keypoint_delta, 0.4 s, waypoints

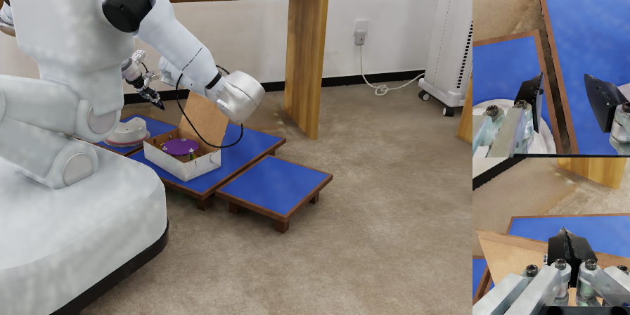R -89 588 1713, 36 49 80, 85 18 -49, 0. L -307 719 1836, 43 81 40, 68 0 -73, 40. Camera 959, 0 46 89, 100 0 0

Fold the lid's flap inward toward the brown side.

R502517503503500498503500497 L500500500503500497497500503
